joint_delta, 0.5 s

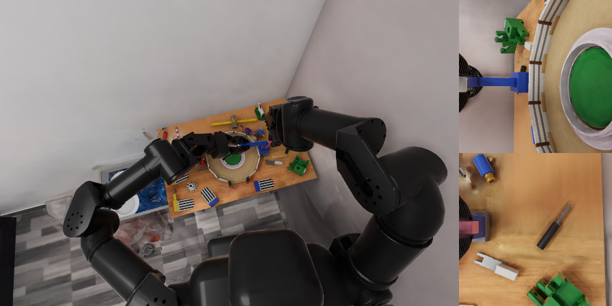R joints 28 -177 -18 -105 91 -14 -42, 444 -156 114, -1 -1 -100, -100 -7 1, 12. L joints -81 48 -77 -113 -111 -34 28, 436 -43 142, 6 -86 -50, 100 7 0, 12. Camera 163 52 908, 31 -4 -95, -15 -99 -1

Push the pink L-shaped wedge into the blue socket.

R529490440512522404500488 L500500500500500500500488
